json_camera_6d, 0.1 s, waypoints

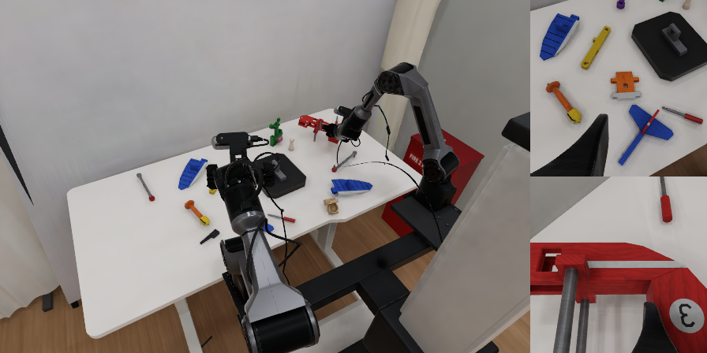R 294 -179 1331, -2 -7 100, 95 32 4, 42. L -57 -5 783, -3 -3 100, 100 -4 3, 100. Camera 840, 0 -73 -68
{"right": {"position": [0.294, -0.179, 1.331], "rotation": [0.323, -0.944, -0.063, 0.946, 0.321, 0.040], "gripper": 0.042}, "left": {"position": [-0.057, -0.005, 0.783], "rotation": [-0.042, -0.998, -0.035, 0.999, -0.043, 0.026], "gripper": 0.100}}

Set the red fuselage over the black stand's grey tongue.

{"right": {"position": [0.254, -0.208, 1.290], "rotation": [0.514, -0.846, 0.143, 0.821, 0.534, 0.204], "gripper": 0.031}, "left": {"position": [-0.027, -0.066, 0.849], "rotation": [0.020, -0.998, -0.066, 0.957, 0.038, -0.288], "gripper": 0.100}}
